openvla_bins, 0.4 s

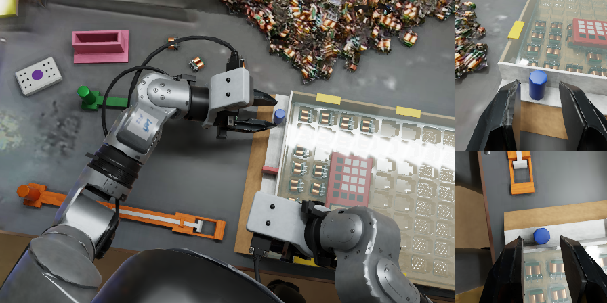R 57 105 656, -51 8 85, 27 -93 24, 30. L 63 -56 709, 93 9 36, 0 97 -25, 31. Camera 724, 0 -23 -97

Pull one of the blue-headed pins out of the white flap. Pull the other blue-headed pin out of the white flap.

126 129 134 128 128 128 94 132 129 130 128 128 128 96
